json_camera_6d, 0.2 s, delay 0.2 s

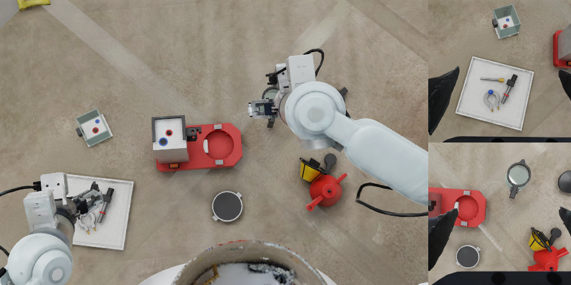R 132 -82 1211, -9 -11 99, 99 -13 8, 95. L -292 88 1188, -7 -35 94, 99 -12 3, 95. Camera 1435, 0 -25 -97
{"right": {"position": [0.132, -0.082, 1.211], "rotation": [-0.115, -0.986, -0.122, 0.989, -0.125, 0.079], "gripper": 0.095}, "left": {"position": [-0.292, 0.088, 1.188], "rotation": [-0.104, -0.931, -0.351, 0.992, -0.120, 0.027], "gripper": 0.095}}

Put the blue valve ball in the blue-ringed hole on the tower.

{"right": {"position": [0.129, -0.081, 1.225], "rotation": [-0.117, -0.992, -0.041, 0.992, -0.119, 0.041], "gripper": 0.095}, "left": {"position": [-0.292, 0.088, 1.187], "rotation": [-0.098, -0.931, -0.351, 0.993, -0.117, 0.031], "gripper": 0.095}}
